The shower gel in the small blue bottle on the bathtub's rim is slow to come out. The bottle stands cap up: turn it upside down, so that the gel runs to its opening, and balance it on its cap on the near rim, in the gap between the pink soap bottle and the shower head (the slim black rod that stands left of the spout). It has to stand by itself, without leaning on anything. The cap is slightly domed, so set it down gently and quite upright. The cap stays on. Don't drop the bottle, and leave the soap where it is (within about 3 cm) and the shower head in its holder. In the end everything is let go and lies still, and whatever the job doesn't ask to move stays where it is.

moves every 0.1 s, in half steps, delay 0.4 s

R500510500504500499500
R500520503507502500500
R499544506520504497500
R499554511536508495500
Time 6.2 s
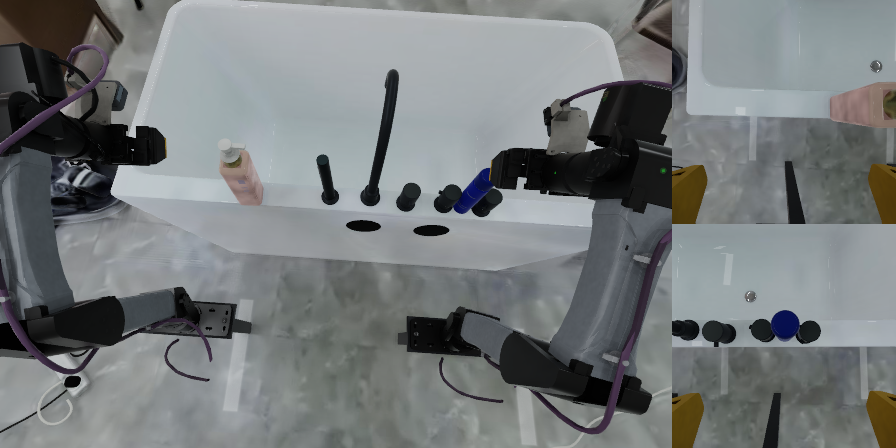C570 R584632322504587549600500493093 L407636337504590544600498495093

R501562517548510493500
R506552531555512493500
R507534542554510491500
R507534548557510492500
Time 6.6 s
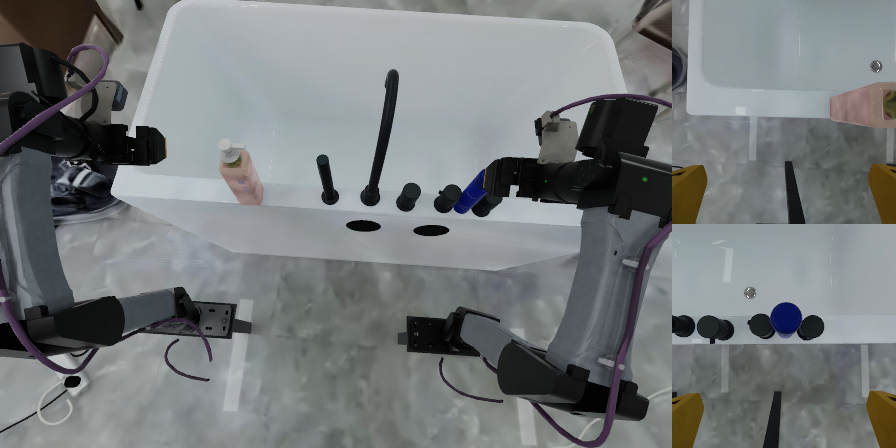C570 R583643320504587549600500492093 L407636337504590544600498495093

R505534549558512490500
R507532542554512491500
R510518540553512490500
R513502540551512491500
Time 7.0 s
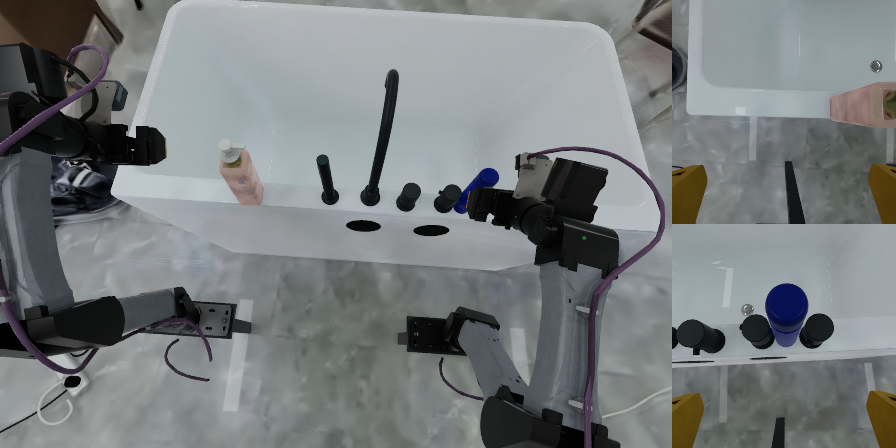C570 R582657319507577564599501488093 L407636337504590544600498495093

R512498536547512492500
R510490533541510494500
R509484528535510493500
R508480524532508493500
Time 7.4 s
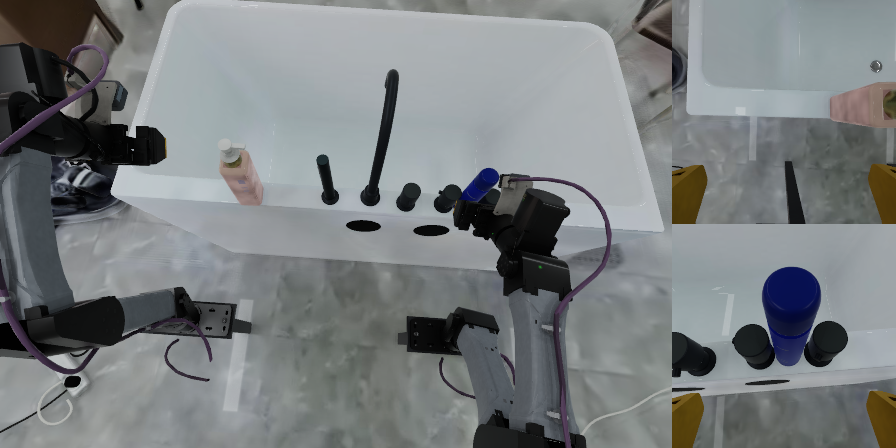C570 R581669321511567574599501485093 L407636337504590544600498495093

R509480521529508495500
R509482518526508495500
R508484517525508496500
R507486515525508496500
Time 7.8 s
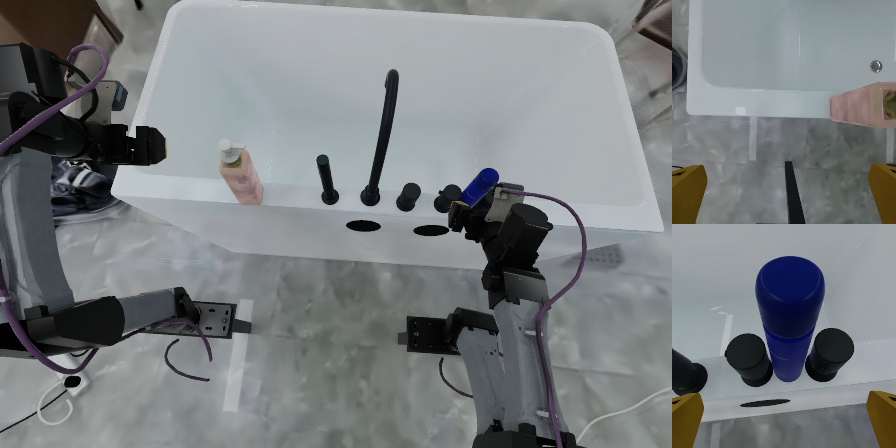C570 R581674323514556582599500483093 L407636337504590544600498495093

R507482512522506496500
R507476512520506497500
R507472512518506497500
R507474512516506498500
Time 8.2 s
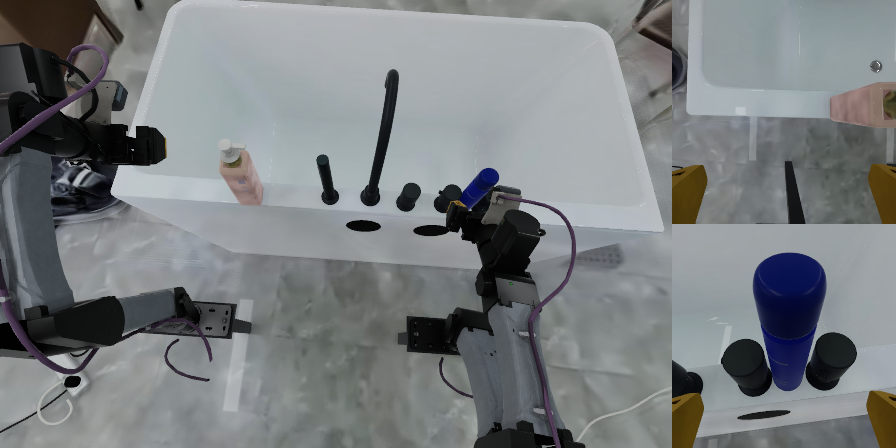C570 R582676324516551584598501481093 L407636337504590544600498495093

R505478509513504497500
R506480508512504499500
R505480506510504497500
R505480506510504497500
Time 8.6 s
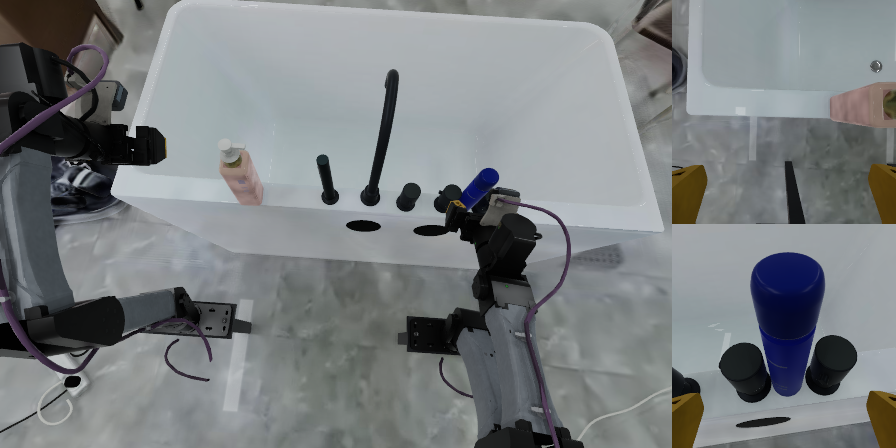C570 R582676324517548586598501481093 L407636337504590544600498495093

R505482506509504498500
R504488505507502500500
R501494502
hold
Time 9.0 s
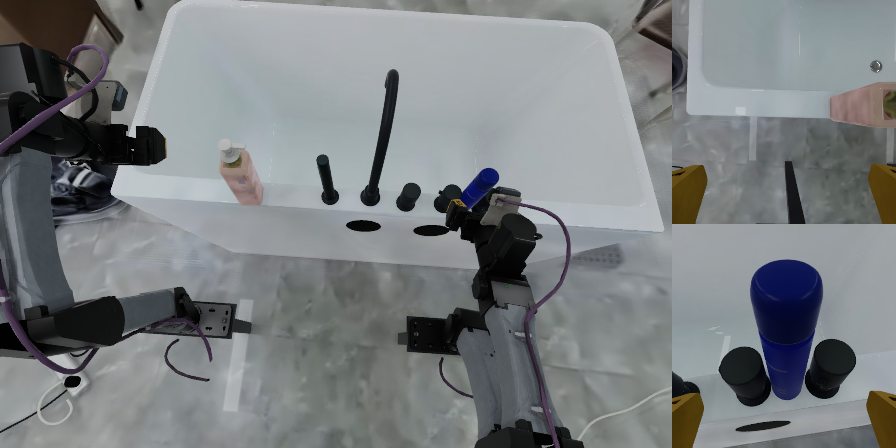C570 R582675325518546587598500480093 L407636337504590544600498495093

hold
hold
hold
hold
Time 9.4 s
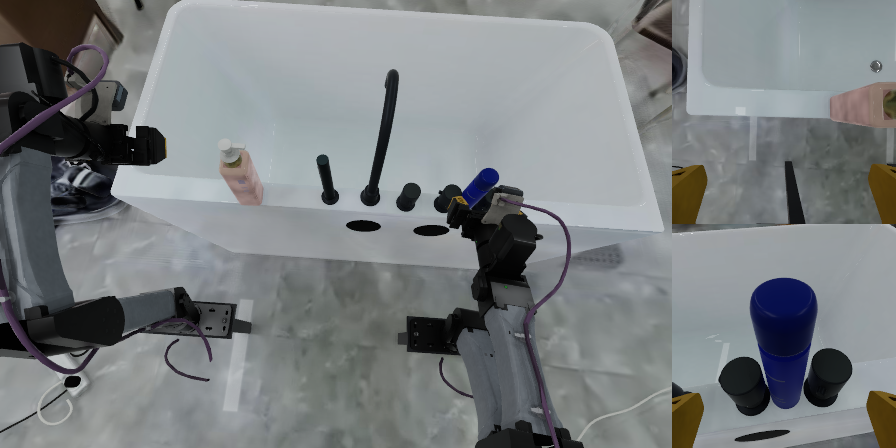C570 R583674325519543588598501479093 L407636337504590544600498495093

R503506510
R504512522
R509518541500500500495
R510526553497500500495
R511520554
R511502547507500500500
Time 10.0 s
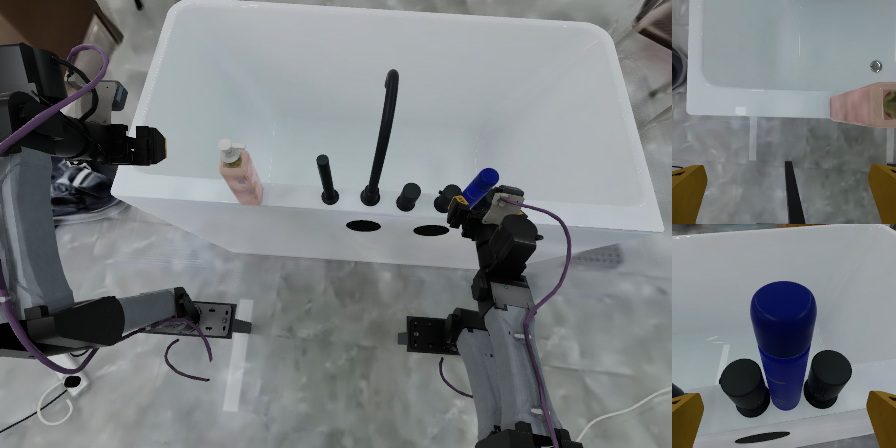C570 R583673326519542589598501479093 L407636337504590544600498495093

R510486543512500499494
R510476543515500496494
R509482538510500497500
R510484535509500498500
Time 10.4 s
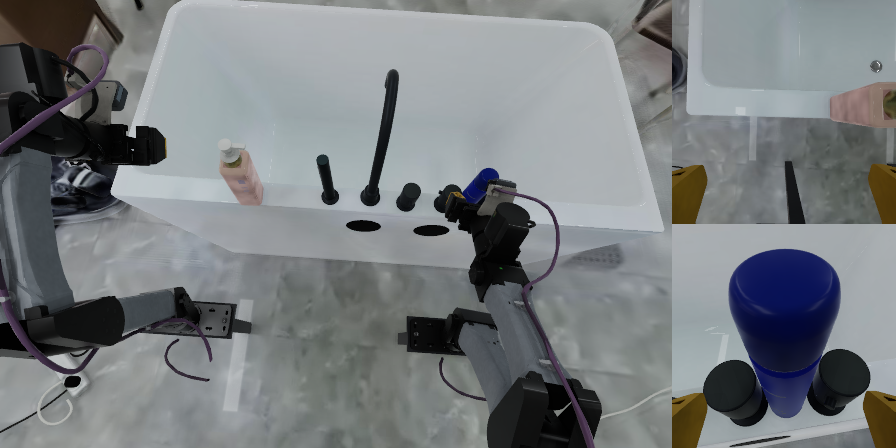C570 R584681332518549585598501479089 L407636337504590544600498495093

R508480534509500498500
R510478535509500498500
R508476534509500498500
R509474531509500498500
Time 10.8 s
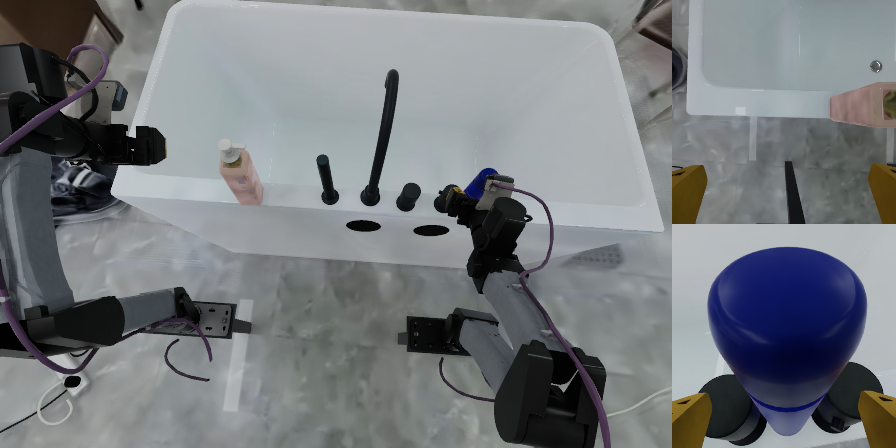C570 R585683336518547586598501479083 L407636337504590544600498495093

R508474530509500498500
R507474525509500498493
R505476524507500500493
R506476521506500498486
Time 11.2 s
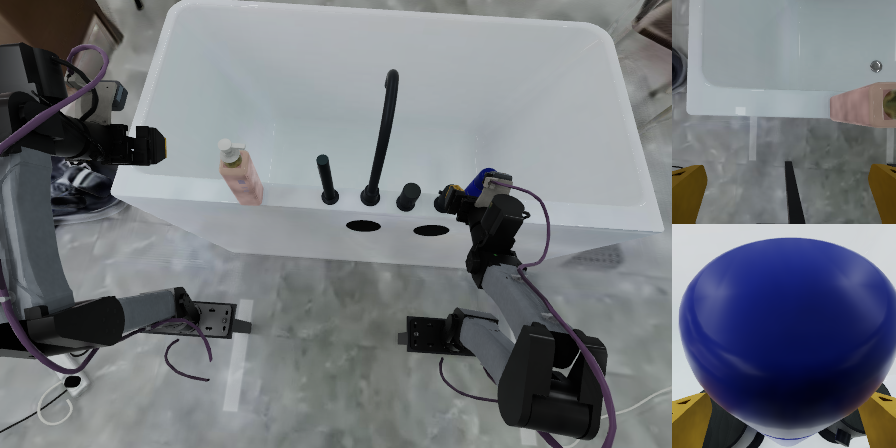C570 R585684338518547586598501479083 L407636337504590544600498495093

R506478521504500499486
R506478518504500499486
R506478518504500499486
R504484515504500499486
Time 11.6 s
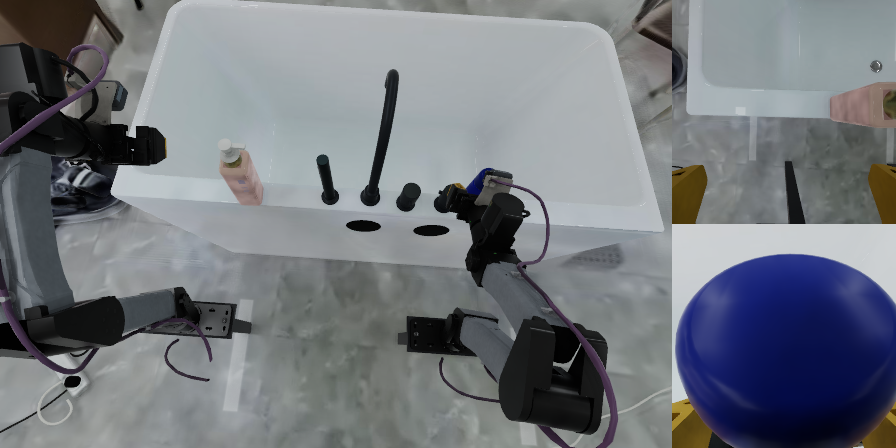C570 R585684339518546587598501479072 L407636337504590544600498495093

R500494507502498499486
R500498503500500500486
R500498500500498500486
R500500500500498500486
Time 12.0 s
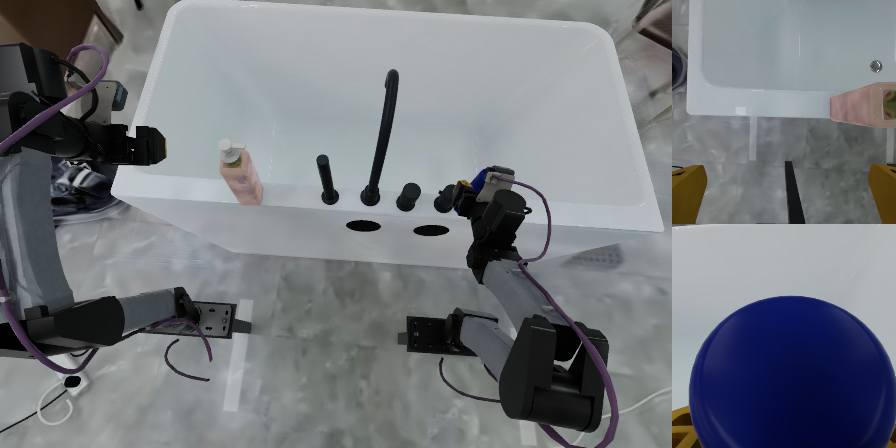C570 R585682341519544588598501479053 L407636337504590544600498495093

R500500500500498500493
R500498500500500500493
R500500500500500500493
hold
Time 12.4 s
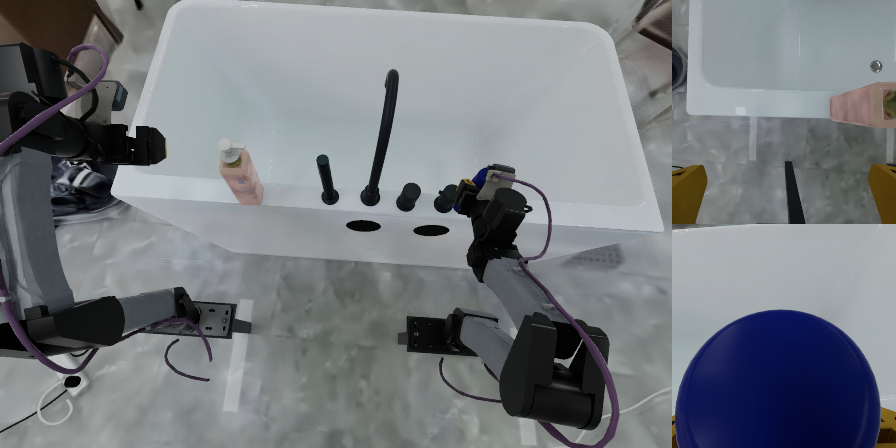C570 R586681341519544588598501479043 L407636337504590544600498495093

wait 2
R500488500
R500476500
R500448500
R500418500 L502500499
R501416502
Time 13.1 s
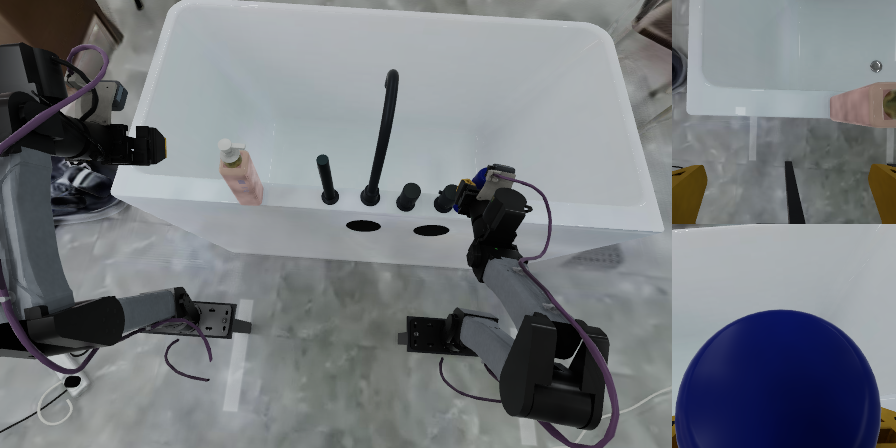C570 R586681341519544588598501479043 L407636337504590544600498495093

R500408500507500500490 L510496497501498494500
R499414496 L518494497503496490500
R500410493 L524490495503494488500
R498398491502500503490 L537486492504492479500
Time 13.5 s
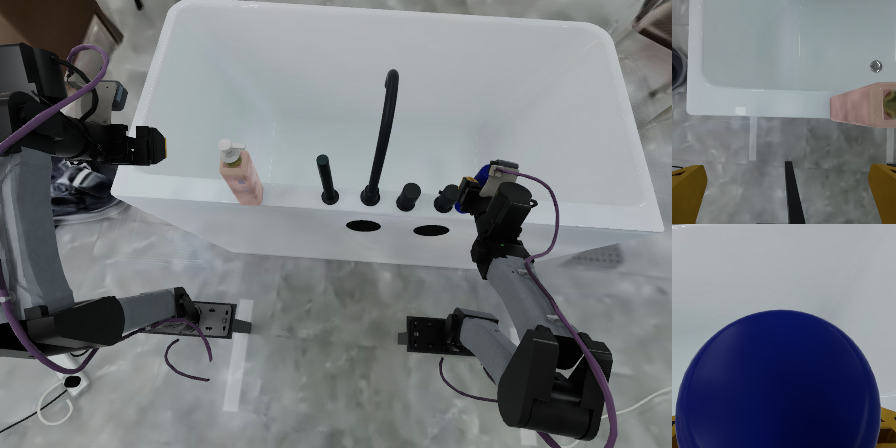C570 R586673342519545587598501479043 L407636337504590544600498495093

R497394487503500508490 L549480488506490472500
R494400482503498510490 L556476485508490468500
R486402478503498520490 L561472481509488465500
R479406476504498528490 L562472482509488463500
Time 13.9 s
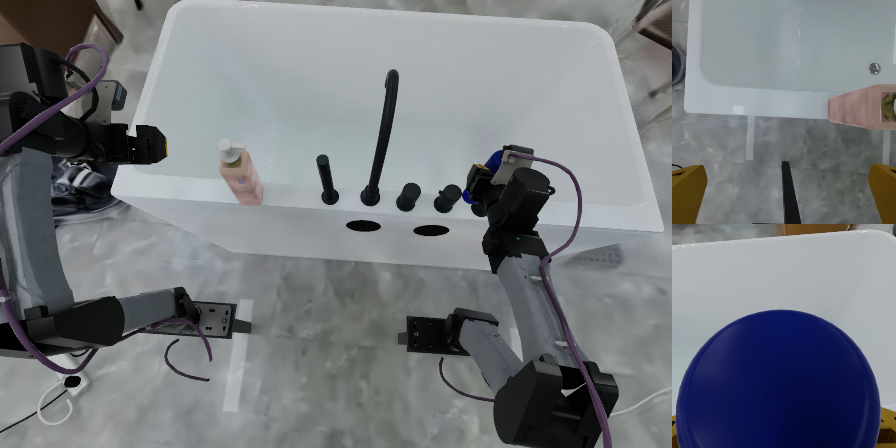C570 R586661342519545587598501478043 L409636337505590544600495498093

R472404474504498532490 L565472486509486463500
R476430478504498525490 L548480491508490471500
R463434475505498529490 L548476493508490471500
R452436474504498532490 L549474495508488468500
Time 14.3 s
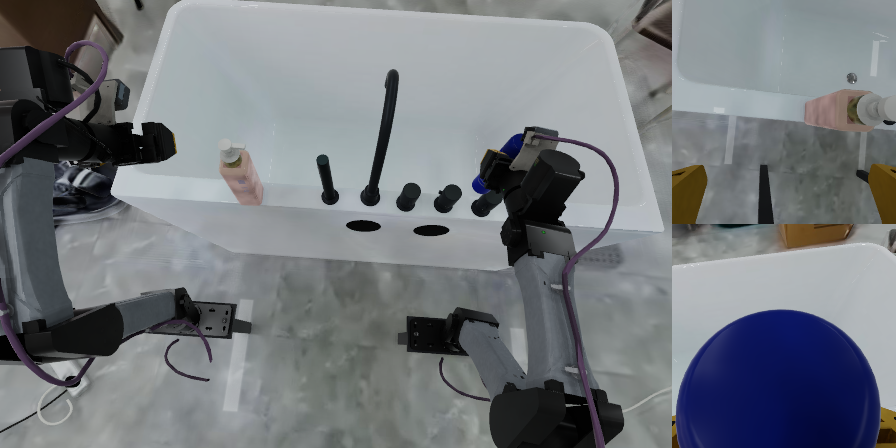C570 R587648341518545587597505478043 L415634335513587547599484503093

R439422474506498538490 L561470494510488464500
R448430482509498528490 L546474495511490471500
R437444480508498534490 L549470495511488469500
R426458476505500539490 L555468496512486466500
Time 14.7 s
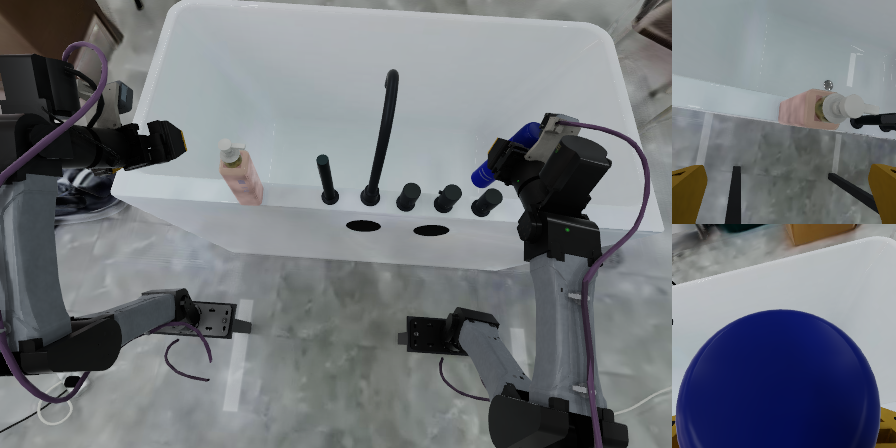C570 R584638339513547587596517477043 L421632333521584550596472508093

R425460475505500539490 L558470496510488464500
R422460474510504543490 L561464494512486460500
R426464473511510544490 L564460494514482456500
R439470476510510540490 L558462496514486462500
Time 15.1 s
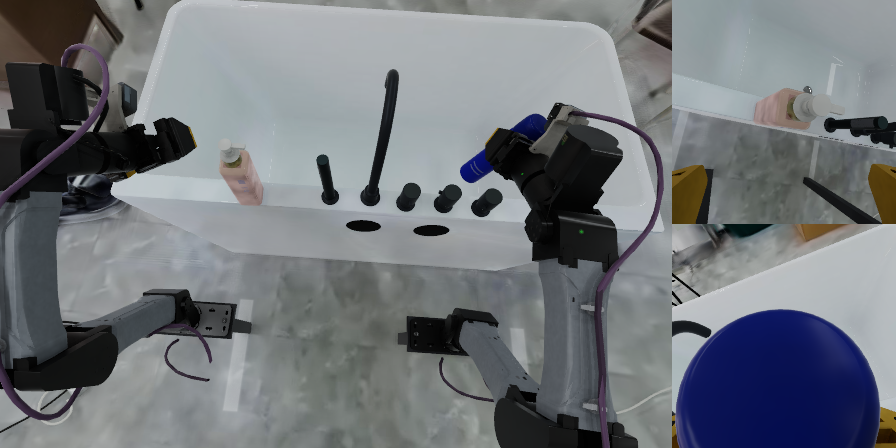C570 R574630337503548587592533479043 L429629331529579554590459513093

R439478479510512543490 L559462498515484461500
R438484485509514544490 L557462502514480459500
R446486489508512540490 L548470503513482465500
R442490497509514544490 L548466506515476463500
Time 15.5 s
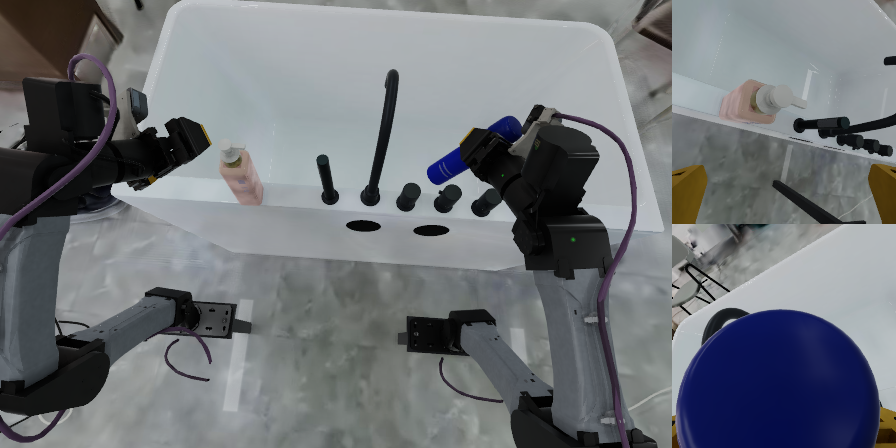C570 R560627334490547588584551482043 L439627328539572557582444515093

R440486504511516547490 L549468508515474461500
R448484507512514541490 L542470508516476465500
R439480512514514545490 L540466510516474462500
R436480519513516550490 L544462511518470458500
